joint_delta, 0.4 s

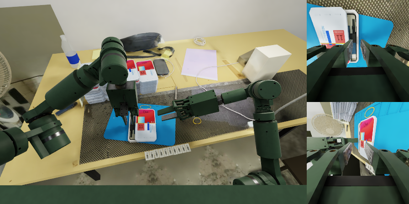R joints 130 -103 82 89 59 -99 -140, 459 -41 86, -2 91 -41, 1 -41 -91, 35. L joints -142 -107 148 -86 -42 122 100, 456 104 45, 0 0 -100, -4 100 0, 21. Torso joints 47. Base. Head 0 50. Camera 114 1 588, 64 0 -77, 0 -100 0

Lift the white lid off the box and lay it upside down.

R483500522497519513474502 L500500500500500500501499 B500500500
